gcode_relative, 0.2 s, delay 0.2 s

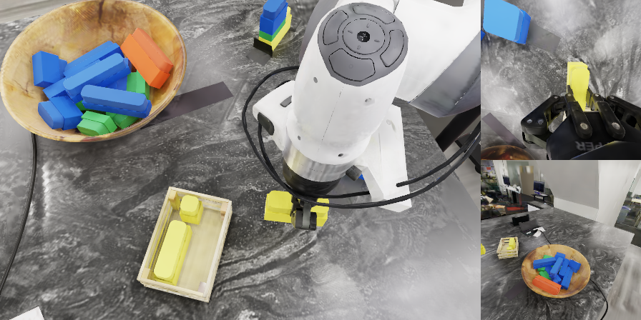R 452 338 111, 1 1 -100, 56 83 1, 27. Camera 631 489 685, -21 -40 -89, -89 46 0

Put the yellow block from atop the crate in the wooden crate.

G91 G1 X12.9 Y-1.7 Z10.5 A-0.2 B-0.1 C8.3 S0.0
